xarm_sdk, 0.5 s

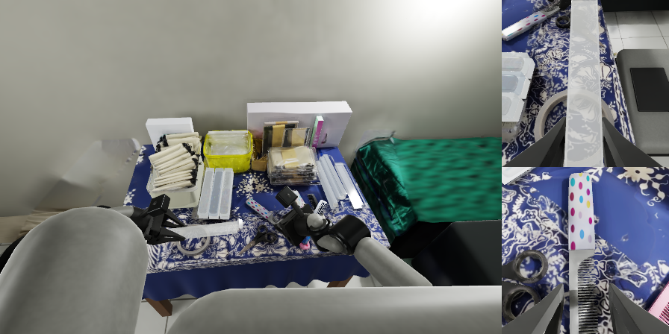R 453 -32 16, 50 50 -71, 71 -71 0, 38. L 396 241 65, 0 -83 -56, -100 0 -1, 29. Base. Camera 64 61 650, 70 -1 -72, -1 -100 0
right.set_servo_cartesian([453.0, -31.9, 16.1, -179.8, -44.8, 44.8])
right.set_gripper_position(354)
left.set_servo_cartesian([396.2, 240.5, 65.2, -179.4, -56.2, -90.6])
left.set_gripper_position(275)
base.move(0.0, 0.0, 0.0)

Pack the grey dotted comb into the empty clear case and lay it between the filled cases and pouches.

right.set_servo_cartesian([454.5, -28.2, 12.8, -180.2, -45.0, 45.7])
right.set_gripper_position(357)
left.set_servo_cartesian([396.0, 240.6, 64.9, -179.4, -56.2, -90.6])
left.set_gripper_position(0)
